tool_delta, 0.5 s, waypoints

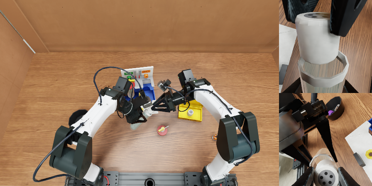R 63 735 313, -90 40 -17, 15 66 73, 30. L 11 777 277, 65 75 -11, 26 -36 -90, 38. Camera 923, -1 89 46, 100 1 0

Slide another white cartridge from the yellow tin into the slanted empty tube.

R502496499501501499496 L500500500500500500490
